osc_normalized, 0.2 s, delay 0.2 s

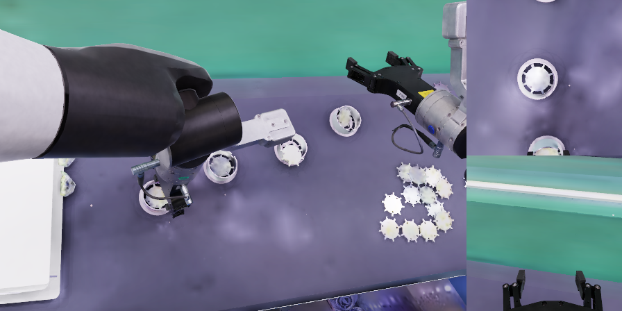R 464 -237 157, 82 12 -56, 13 -99 -1, 69. L 320 95 38, 0 0 -100, -97 -26 0, 41. Camera 150 191 740, 28 -28 -92, -16 -96 24

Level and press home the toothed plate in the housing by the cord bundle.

[0.000, 0.000, 0.000, 0.000, 0.000, 0.000, -1.00, 0.005, 0.015, 0.122, 0.000, 0.000, 0.000, -0.18]
